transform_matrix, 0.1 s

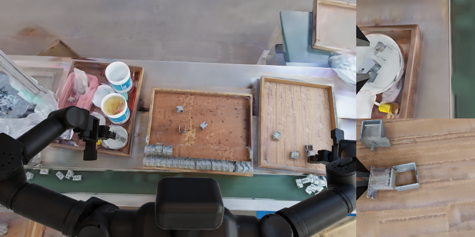R 319 -622 30, 8 25 -96, -18 -95 -26, 5. L 365 354 119, 10 -20 -98, -1 98 -20, 38. Camera 47 19 1227, 36 2 -93, 5 -100 0
right matrix: 0.980 -0.180 0.084 0.319 -0.195 -0.948 0.249 -0.622 0.035 -0.261 -0.965 0.030; gripper: 0.005
left matrix: -0.995 -0.012 0.102 0.365 -0.032 0.980 -0.197 0.354 -0.098 -0.199 -0.975 0.119; gripper: 0.038

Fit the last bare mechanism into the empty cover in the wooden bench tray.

right matrix: 0.987 -0.138 0.079 0.323 -0.153 -0.960 0.233 -0.624 0.043 -0.243 -0.969 0.030; gripper: 0.000
left matrix: -0.995 -0.012 0.103 0.365 -0.032 0.980 -0.196 0.354 -0.099 -0.198 -0.975 0.119
